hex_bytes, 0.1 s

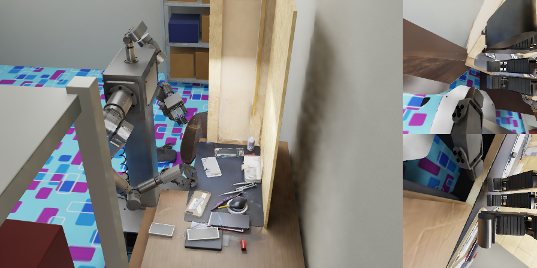R -59 1290 1440, 59 81 -5, -77 58 27, 21, tips -60 -75 129, -62 -100 125, -38 -117 124, -6 -90 63. L -126 1180 1849, 22 98 -4, 64 -17 -75, 21, tips -57 92 118, -57 116 114, -34 142 123, -11 105 31. Camera 1291, 0 56 83, 100 0 0

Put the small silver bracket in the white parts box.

8037F3805800800800D39800800800800800800800800800800800800800800800800800800D37800800800800800800800800800800800800
